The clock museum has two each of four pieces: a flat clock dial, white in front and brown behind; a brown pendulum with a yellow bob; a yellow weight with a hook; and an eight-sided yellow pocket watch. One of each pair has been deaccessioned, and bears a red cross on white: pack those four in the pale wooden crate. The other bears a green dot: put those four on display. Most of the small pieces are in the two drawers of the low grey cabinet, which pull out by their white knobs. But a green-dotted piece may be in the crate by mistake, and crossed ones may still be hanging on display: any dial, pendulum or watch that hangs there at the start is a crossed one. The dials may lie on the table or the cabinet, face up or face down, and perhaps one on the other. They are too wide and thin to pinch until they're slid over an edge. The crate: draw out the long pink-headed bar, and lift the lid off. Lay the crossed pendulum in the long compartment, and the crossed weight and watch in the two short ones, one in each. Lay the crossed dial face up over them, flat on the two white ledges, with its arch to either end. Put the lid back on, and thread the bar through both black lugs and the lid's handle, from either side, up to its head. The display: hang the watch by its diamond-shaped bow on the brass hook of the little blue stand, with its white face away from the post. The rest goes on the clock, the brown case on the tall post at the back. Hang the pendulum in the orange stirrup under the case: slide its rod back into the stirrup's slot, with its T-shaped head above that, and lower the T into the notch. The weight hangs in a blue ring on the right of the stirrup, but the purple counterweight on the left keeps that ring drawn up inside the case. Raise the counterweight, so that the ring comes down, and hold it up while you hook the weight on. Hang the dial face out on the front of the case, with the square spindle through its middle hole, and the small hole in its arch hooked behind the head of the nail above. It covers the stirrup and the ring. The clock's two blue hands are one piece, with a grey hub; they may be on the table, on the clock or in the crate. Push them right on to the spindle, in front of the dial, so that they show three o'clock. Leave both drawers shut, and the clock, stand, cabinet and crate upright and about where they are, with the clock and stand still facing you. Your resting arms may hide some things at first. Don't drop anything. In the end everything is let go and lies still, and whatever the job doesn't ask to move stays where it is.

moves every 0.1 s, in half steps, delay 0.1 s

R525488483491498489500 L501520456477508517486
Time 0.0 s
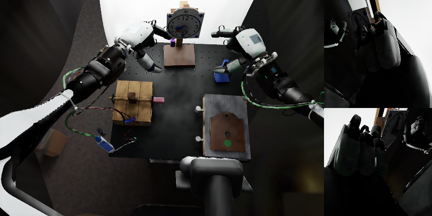C569 R546659361405529507507544410096 L499654358592537486526470592094

R556478466484496476500 L502538415455514534486
R594460450480502466500 L490540408458494548471
R626446447480512461500 L474534424474470558477
R640444438481522459500 L480536410493462555467
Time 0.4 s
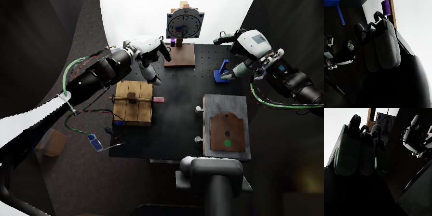C569 R552657353411545497518530406096 L498663344579555474531501595072

R638446428487528459500 L488542395510462555476
R635446428494544460500 L499536401514474540478
R635442434503554460500 L502534412513482527487
R627438434514558472500 L502524446506492514494
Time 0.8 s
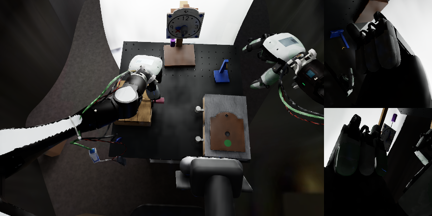C569 R573649340429570508507518402096 L495668330563577495507500600040

R617438436525556483500 L503514472
R603454450527544476500 L501504493
R586470456518536479500 L497504497
R551488471506520491500 L497504500
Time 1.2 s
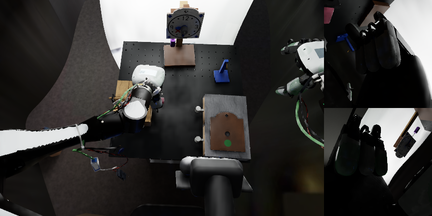C569 R590639331446576537481532407096 L496670325560580497506499600036

R523498486501508499500 L497504500
R507500496
R506502497
R504504499
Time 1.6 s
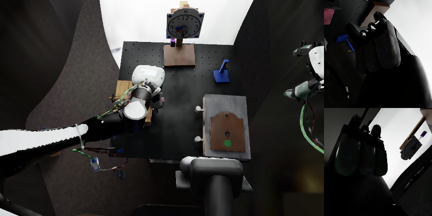C569 R594638329450576542476535409096 L496671325560580497505500600036

R503502500
R503502500
hold
hold
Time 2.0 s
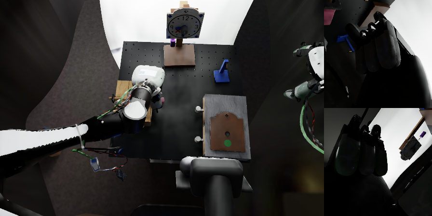C569 R594638328450576542476534409096 L496671325560580497505500600036

hold
hold
L501510499
L501522499
L501518499
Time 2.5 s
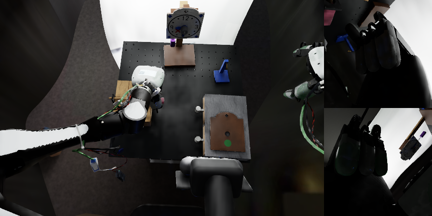C569 R594638328450576542476534409096 L496672325560580498505499600036

L501520499
L501518501
L500520500
L501518501
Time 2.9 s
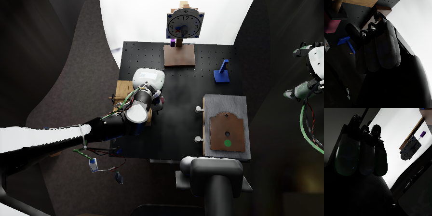C569 R594638328450576542476534409096 L496675325560580497505500600036

L501514501
L503514500
L503516500
L501512501
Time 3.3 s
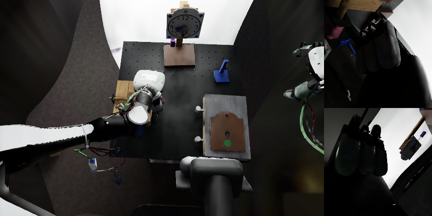C569 R594638328450576542476534409096 L496678325560580497505500600036

L500506500499502501466
L501502501500502500466
L500500503500500500480
L499500501501500501487
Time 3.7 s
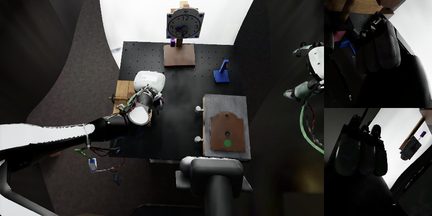C569 R594638328450576542476534409096 L496679325560580497505500600017

L499500501501500501487
L500500500500500500487
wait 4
L521500498
L541500498
L566494490
L586478478499504496490
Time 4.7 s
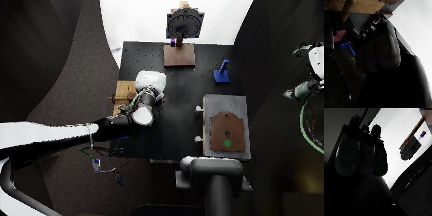C569 R594638328450576542476534409096 L497679325557582499503499600017

L599472468500508494490
L597472472500506494490
L607484477500508492490
L612486481500512489490
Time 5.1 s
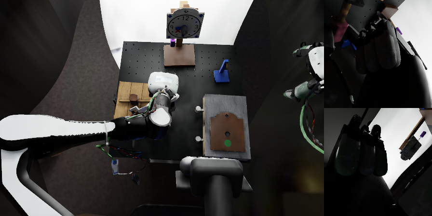C569 R594638328450576542476534409096 L507678323555583499500501600017

L595486484501512490490
L576486485503510491490
L565488488501506493490
L558488490500506494490
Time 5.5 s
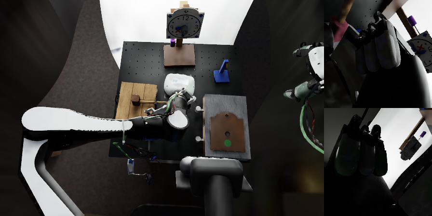C569 R594638328450576542476534409096 L520677321557582498504500600017

L548490491501504496490
L537492494
L523494497
L518492498
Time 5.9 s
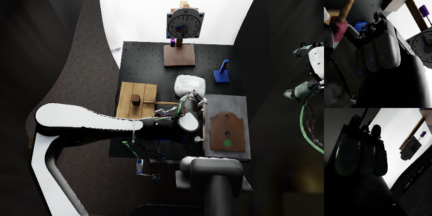C569 R594638328450576542476534409096 L527676319559581496507500600017

L518492498
L521494498
L523494497
L517494497
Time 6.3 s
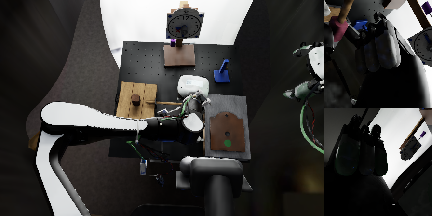C569 R594638328450576542476534409096 L530676319559581497506499600017

L510494499
L506494500
L504494501
L503496500
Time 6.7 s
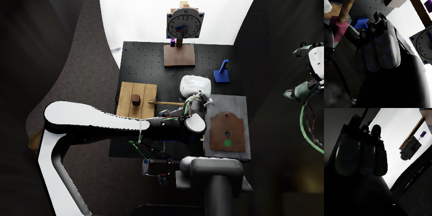C569 R594638328450576542476534409096 L531675318559581496507499600017

hold
hold
L520494500
L538490501
L547484524
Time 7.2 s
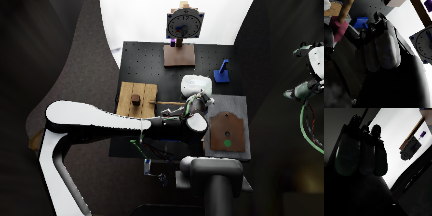C569 R594638328450576542476534409096 L533675319559580497506499600017

L546482545
L530502589501498499490
L518522622
L505556626
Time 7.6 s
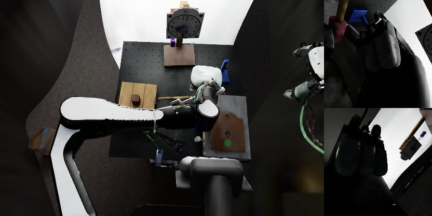C569 R594638328450576542476534409096 L540674329560580496507500600017

L501580616500494500490
L498592576
L503592542
L506566514
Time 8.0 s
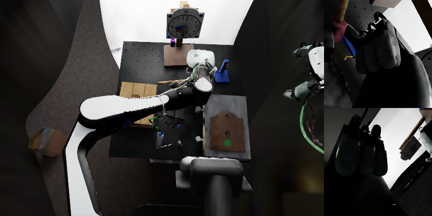C569 R594638328450576542476534409096 L539685350561579500502498600017

L507546499
L503524494
L500516494
L499512496
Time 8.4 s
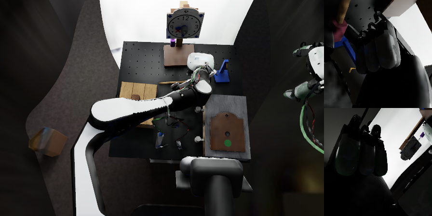C569 R594638328450576542476534409096 L540691351560580499503499600017

L499510496
L499510496
L499510496
L499508496
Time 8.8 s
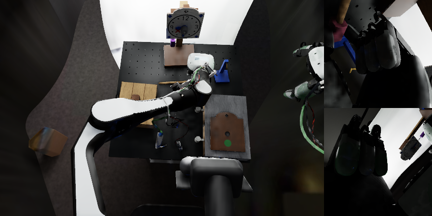C569 R594638328450576542476534409096 L540692351560580499503499600017

L497504497
hold
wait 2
L500500500500500500519
L500500500500500500519
